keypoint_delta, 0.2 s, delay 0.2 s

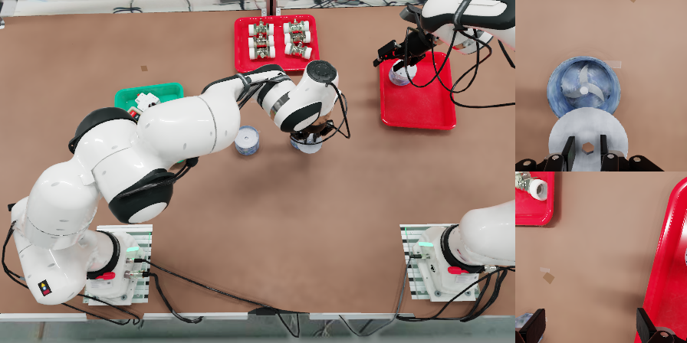R 395 890 651, -45 89 1, 89 45 9, 89. L 142 939 415, 4 100 -2, 99 -4 15, 29. Camera 1051, -3 95 31, 100 3 0

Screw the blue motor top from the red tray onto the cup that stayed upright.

R560530560583569501606484496 L500506506478501504499497509
